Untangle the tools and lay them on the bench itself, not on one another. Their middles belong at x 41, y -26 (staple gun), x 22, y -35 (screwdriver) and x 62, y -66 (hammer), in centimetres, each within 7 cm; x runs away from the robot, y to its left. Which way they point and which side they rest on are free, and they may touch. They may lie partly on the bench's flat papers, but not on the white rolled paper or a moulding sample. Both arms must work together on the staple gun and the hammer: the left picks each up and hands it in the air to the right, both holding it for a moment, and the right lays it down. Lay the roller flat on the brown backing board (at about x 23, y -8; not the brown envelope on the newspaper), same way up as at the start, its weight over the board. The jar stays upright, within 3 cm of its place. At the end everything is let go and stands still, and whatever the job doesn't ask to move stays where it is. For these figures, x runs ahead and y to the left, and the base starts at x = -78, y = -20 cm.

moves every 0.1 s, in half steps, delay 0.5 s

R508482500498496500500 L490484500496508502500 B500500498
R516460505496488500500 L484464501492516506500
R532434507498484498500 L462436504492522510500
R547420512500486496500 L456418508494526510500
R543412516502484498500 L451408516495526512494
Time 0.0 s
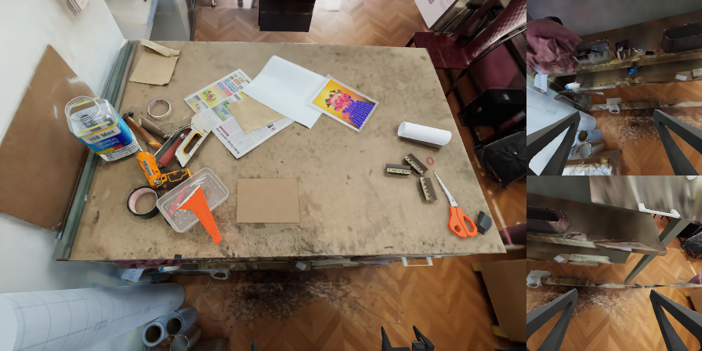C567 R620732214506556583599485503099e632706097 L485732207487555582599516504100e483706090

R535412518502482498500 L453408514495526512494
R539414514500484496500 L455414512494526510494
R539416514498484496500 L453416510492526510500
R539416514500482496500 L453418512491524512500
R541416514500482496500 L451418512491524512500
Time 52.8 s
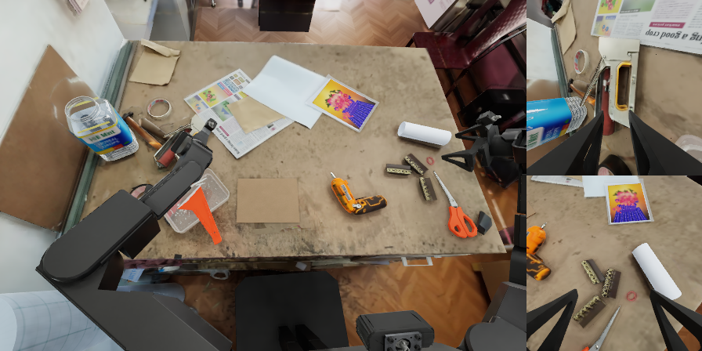C567 R647654343452576543566500575099e678643252 L446671351465573558574560470033e427607261

L489504511
L487504511
L489500507
L494496506
L498492506
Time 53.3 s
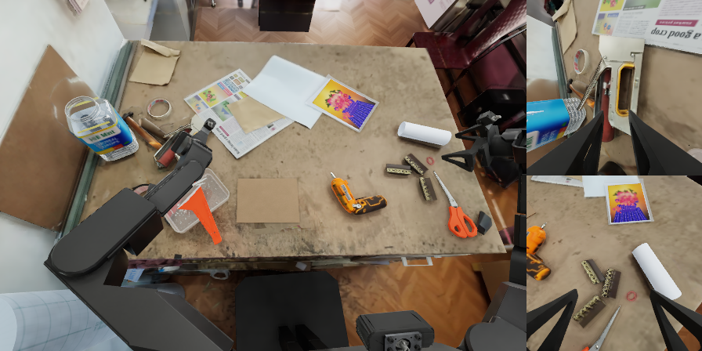C567 R647654343452576543566500575099e678643252 L444673353463572559575561472033e428609262

L498492504
L498492504
L498494504
L498494504
L498494504
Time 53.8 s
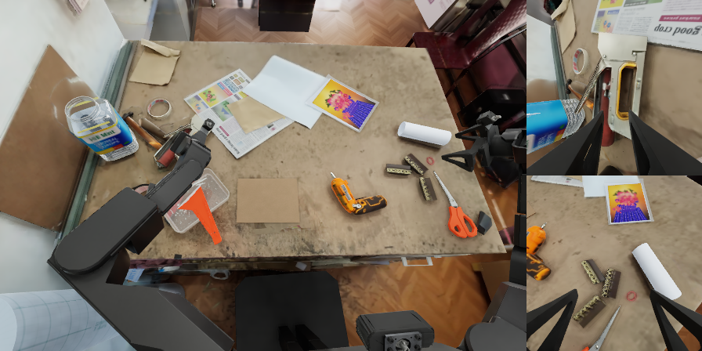C567 R647654343452576543566500575099e678643252 L443675354463572559574561472033e428610263

L500496502
hold
hold
hold
L491512507
L483522513502500498500
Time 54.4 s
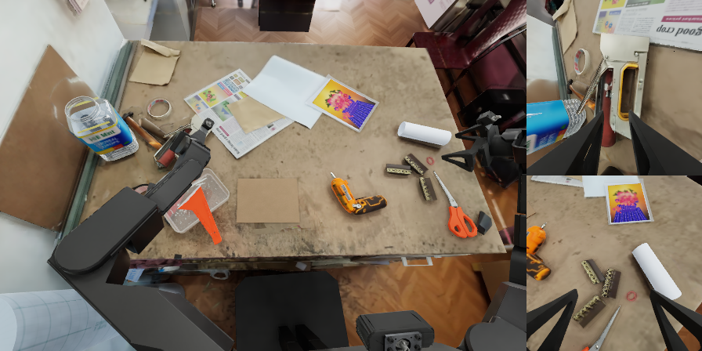C567 R647654343452576543566500575099e678643252 L443675355463571559574561473033e428610263

L483524509
L484522505
L488518507
L488520507
L490516503
L492514503
L494512504
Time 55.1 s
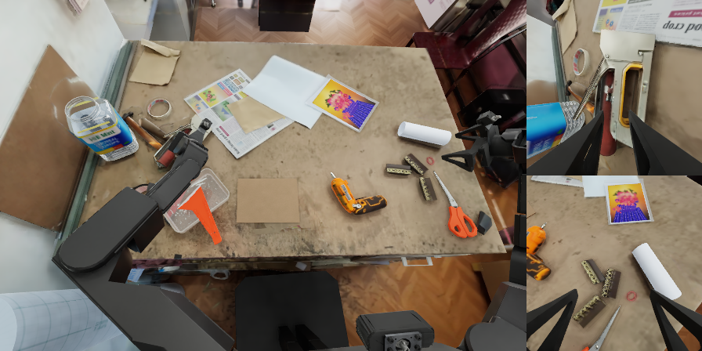C567 R647654343452576543566500575099e678643252 L440677357463571561574561473033e429611264

L494518504
L492518503
L494516502
L496510498
L498506496
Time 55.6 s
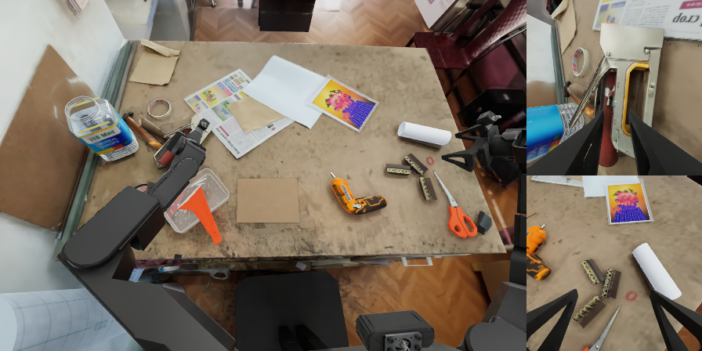C567 R647654343452576543566500575099e678643252 L438680359463570561574562474033e429613265

L500506496
L500506496
L500506496
L500504498
L500504498500500498467
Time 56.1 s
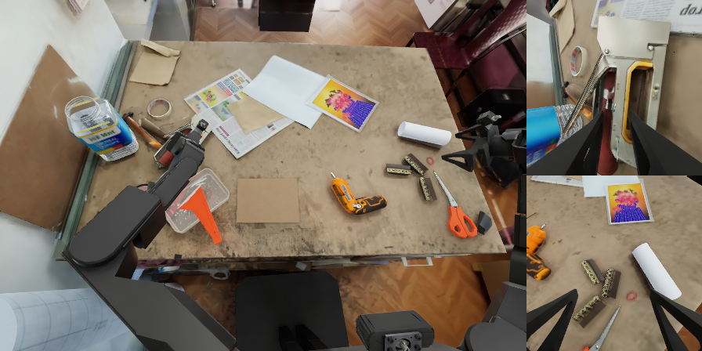C567 R647654343452576543566500575099e678643252 L437682360463570561574562474033e430614266

L500502498500500500467
L498502498500500500480
L498500500500500500481
L498500500500500500481
hold
hold
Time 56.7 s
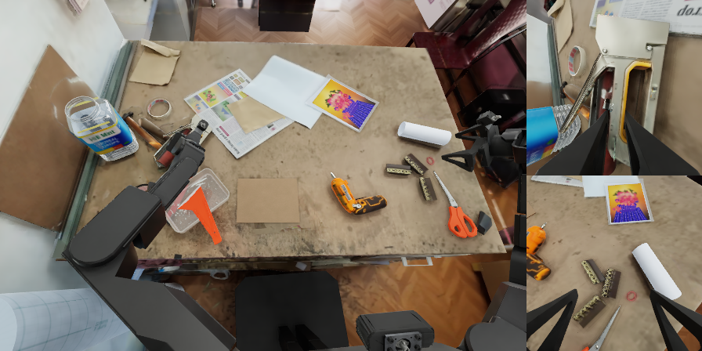C567 R647654343452576543566500575099e678642252 L437683360464571561575561473021e430614265

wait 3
R484500497500496502500 L500480496
R466500494500490502500 L501458492
R447502490502486504500e504482502 L509432493
R431506489502482504500e504478504 L510410493
R435504484498482498500 L524394498504506496490
R441492488502484500500 L538388498504512494490
R433490490504482504500 L556406496503518492490
R425498489502480504500e497480516 L569424492501520490490e489478479
R425500489502482504500e497476516 L575442491499522490490e493488488
R437500486502482500500 L579452491497522488490
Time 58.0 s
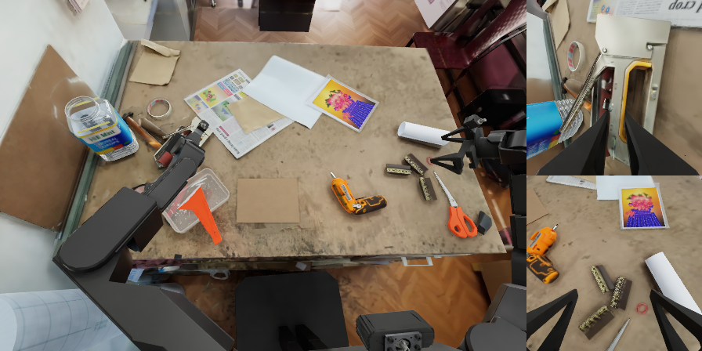C567 R637656342446575538559502581099e678641253 L438678355463574556574560470021e428611263

R441496486502484502500 L577468485493522487490
R431496487502482504500 L579462489495524490490
R423496487502480504500e486492527 L583454491497524488490
R427496487502482504500e486488525 L588448496499524488490
R433496488502482502500 L592446496499526490490
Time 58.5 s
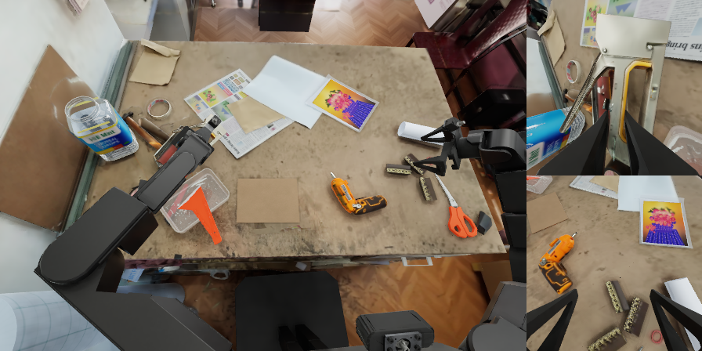C567 R622656340440573531548502588099e677639257 L451669351477580555572552454021e426606260

R429498487502482504500 L591448494497526490490e511492513
R425500487502482504500 L589452494497526488490e513496515
R429496485502482504500 L589460494497524486490
R431494487504482504500e478496531 L585474486493526489490
R431496487504482504500e476494532 L587474484493526489490
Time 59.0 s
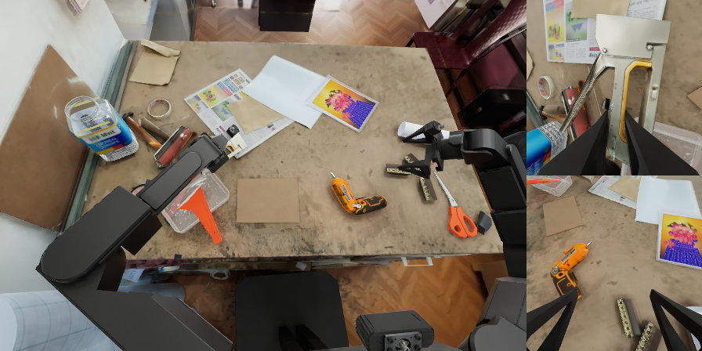C567 R608656337434572524536502593099e674639261 L467671344493589545567538436021e427606261

R433498486502482502500 L587470486493524489490
R429500487502482502500 L587470486493524487490
R429498487502480502500 L585472488493524487490e524504528
R431496487504482502500 L583472487493524489490e526508528
R435498490502484504500 L581474489493522487490
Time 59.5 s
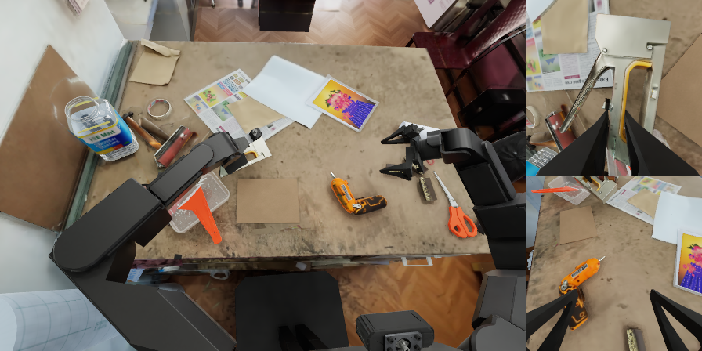C567 R592656335429568516524503597099e669641268 L485669340508593536555525420021e431606265

R437500490502484502500 L579476489493522487490
R456500493502490502500 L552472497499514492490
R464496496502492502500 L544472501498510494490
R468500496502492500500e483490519 L542474497497512492490
R462500495500490502500e478490523 L550474497497514492490
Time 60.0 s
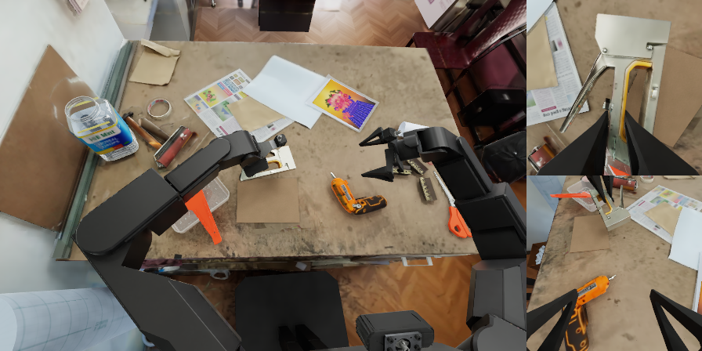C567 R576656332425566506510502600099e662643275 L503669333522595521539511409021e436607271

R470500498500492500500 L544474499499510492490
R480500503500496500500 L534476500500508494490
R482500501500496500500 L528474502500506494490
R482498501 L528474502500506494490
R482498499502496500500 L530474500502508494490
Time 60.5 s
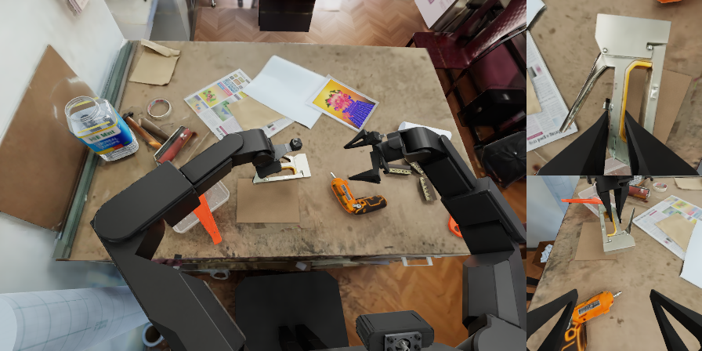C567 R566656329424565500500501600099e656644280 L514669330529595510528502404021e441608276

R484498501 L528474500502506494490
R484498501500496500500 L526476502500506494490
R484498501 L528474500500506494490
R490500501 L524474504502504494490
R494500502 L518474503504502496490
